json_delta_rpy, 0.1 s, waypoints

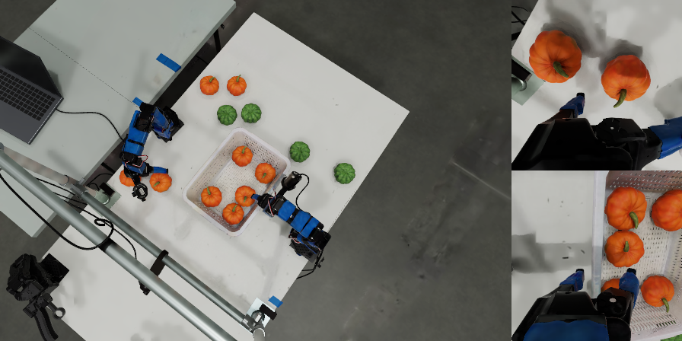R -11 -148 134, -1 20 -98, -7 98 20, 46. L -204 230 90, -19 -9 -98, 73 -68 -8, 96. Camera -167 -240 1282, 19 16 -97, 64 -77 0

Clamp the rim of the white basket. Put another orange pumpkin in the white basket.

{"right": {"position": {"x": 1.0, "y": 6.3, "z": -15.2}, "rotation": {"roll": 0.2, "pitch": -0.1, "yaw": 0.4}}, "left": {"position": {"x": 2.9, "y": -7.8, "z": -23.0}, "rotation": {"roll": -0.2, "pitch": 0.4, "yaw": -0.3}}}
